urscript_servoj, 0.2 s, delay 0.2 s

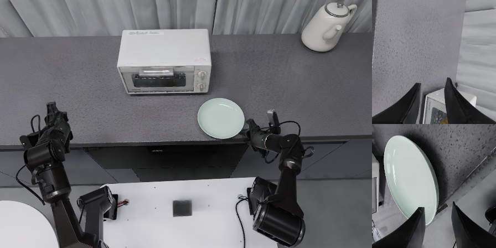R joints -28 51 -25 49 58 4, 204 -251 60, 55 40 -73, -59 -42 -68, 31. L joints 21 41 -54 -3 54 -78, 207 360 234, 77 25 -58, 60 2 80, 31. Camera -160 -7 848, 48 -2 -88, -5 -100 0
servoj([-0.4851, 0.8892, -0.4285, 0.8504, 1.0115, 0.0648]) # right
rq_move(175) # right
servoj([0.3589, 0.7083, -0.9432, -0.0609, 0.9500, -1.3553]) # left
rq_move(176) # left

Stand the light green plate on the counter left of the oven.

rq_move(177) # right
servoj([0.3744, 0.7259, -0.9436, -0.0793, 0.9406, -1.3281]) # left
rq_move(173) # left
